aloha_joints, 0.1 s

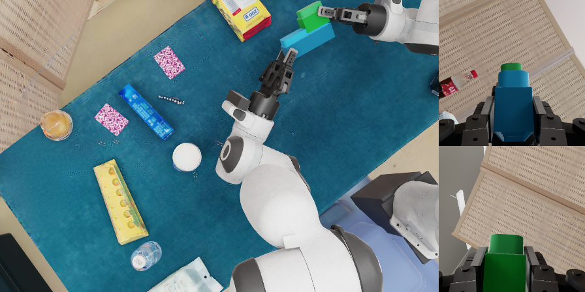R joints 6 27 -32 -135 115 66 -132, 567 -242 276, 56 77 30, 49 -1 -87, 30. L joints -29 23 8 -137 -144 88 56, 530 -122 255, 47 -84 28, -50 1 87, 29. Camera 362 183 1224, 8 -5 -100, -57 -82 -1
[-0.515, 0.400, 0.136, -2.393, -2.515, 1.538, 0.970, 0.34, 0.100, 0.474, -0.567, -2.352, 2.002, 1.151, -2.300, 0.35]

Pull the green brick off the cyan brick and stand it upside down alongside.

[-0.517, 0.402, 0.135, -2.390, -2.516, 1.540, 0.971, 0.00, 0.103, 0.474, -0.561, -2.300, 2.020, 1.179, -2.248, 0.00]
